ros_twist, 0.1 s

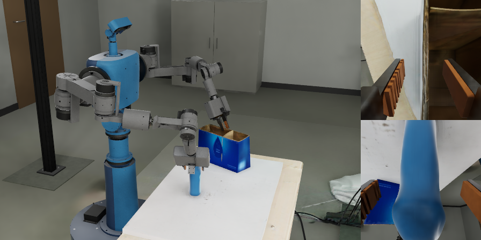R 476 -228 141, -12 63 -77, -98 -19 -1, 68. L 500 196 171, 44 -18 -88, -36 -93 0, 32. Camera 943 -1677 908, -32 88 -34, 94 34 0

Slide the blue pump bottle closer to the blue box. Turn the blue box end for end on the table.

right_twist: {linear: {x: -0.011, y: 0.070, z: -0.091}, angular: {x: 0.00, y: 0.00, z: 0.00}}
right_gripper: {position: 0.068}
left_twist: {linear: {x: 0.022, y: -0.011, z: -0.048}, angular: {x: 0.00, y: 0.00, z: 0.00}}
left_gripper: {position: 0.031}
